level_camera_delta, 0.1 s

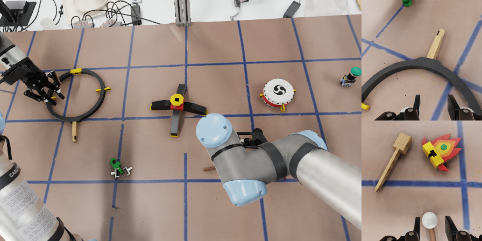R 148 759 183, 36 93 1, 2 1 -100, 35. L -523 750 427, 48 76 -44, -84 25 -49, 38. Camera 806, -6 92 40, 100 7 0

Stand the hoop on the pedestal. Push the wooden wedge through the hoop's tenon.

R521489505501544510503 L433507504476477515501
